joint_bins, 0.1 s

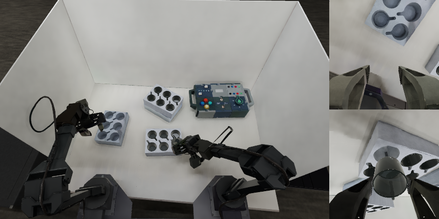R joints 39 -5 59 -2 5 -164, 245 -84 127, 39 35 -85, -47 87 14, 50. L joints 8 -17 33 -1 72 -16, 262 323 242, 1 -1 -100, 39 -92 1, 46. Camera -104 -24 1030, 53 2 -85, 0 -100 -2

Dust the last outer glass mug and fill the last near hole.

128 129 128 128 127 128 136 128 128 128 128 128 128 174
